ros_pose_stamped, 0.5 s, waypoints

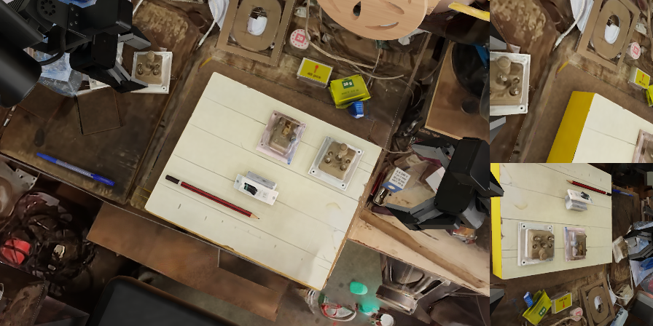R 462 -216 131, 4 73 -68, 100 -5 0, 88. L 503 235 34, 22 -57 -79, -93 -36 0, 67. Camera 237 -66 930, 19 8 -98, 39 -92 0
right_pose: {position: {x: 0.4622, y: -0.2157, z: 0.1308}, orientation: {x: -0.666, y: -0.630, z: -0.289, w: 0.275}}
right_gripper: {position: 0.0885}
left_pose: {position: {x: 0.5029, y: 0.2345, z: 0.0338}, orientation: {x: 0.781, y: -0.534, z: 0.268, w: 0.183}}
left_gripper: {position: 0.0668}

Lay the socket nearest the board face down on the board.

right_pose: {position: {x: 0.4610, y: -0.2335, z: 0.1488}, orientation: {x: -0.661, y: -0.635, z: -0.289, w: 0.276}}
right_gripper: {position: 0.0883}
left_pose: {position: {x: 0.5045, y: 0.2308, z: 0.0298}, orientation: {x: 0.780, y: -0.535, z: 0.267, w: 0.183}}
left_gripper: {position: 0.0382}
